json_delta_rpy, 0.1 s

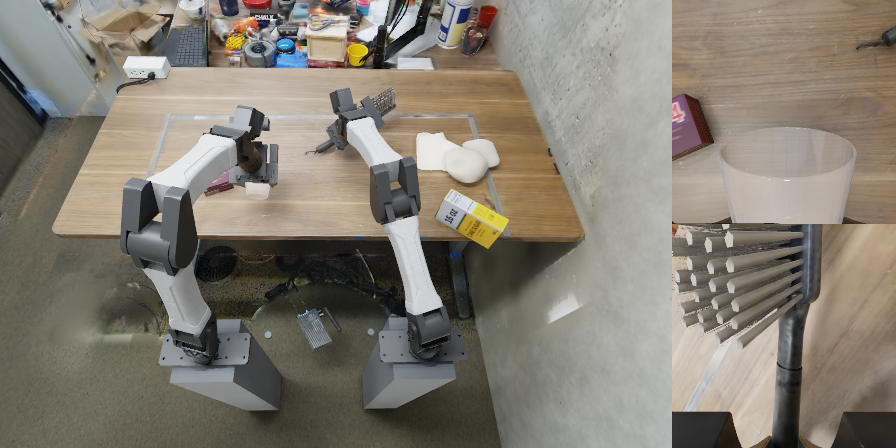R 621 -54 39, 65 -2 -76, -65 -53 -55, 19. L 399 152 102, 47 -1 -88, -3 -100 0, 67. Camera -185 -34 861, 52 -2 -85, -2 -100 1

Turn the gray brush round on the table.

{"right": {"position": {"x": 0.3, "y": -5.6, "z": 3.8}, "rotation": {"roll": -5.6, "pitch": -0.4, "yaw": 5.7}, "grip": 0.00}, "left": {"grip": 0.36}}
